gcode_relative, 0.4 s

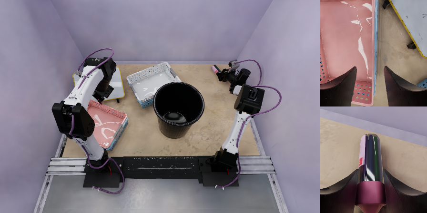R 625 -435 35, 92 36 -17, 37 -93 0, 41. L 314 314 173, 2 51 -86, 89 -40 -21, 48. Camera -110 10 857, 48 -1 -87, 0 -100 0

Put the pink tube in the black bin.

T1 G91 G1 X-20.5 Y18.6 Z32.9 A0.6 B3.9 C0.9 S0.0
T2 G91 G1 X0.0 Y0.0 Z0.0 A0.0 B0.0 C0.0 S47.0
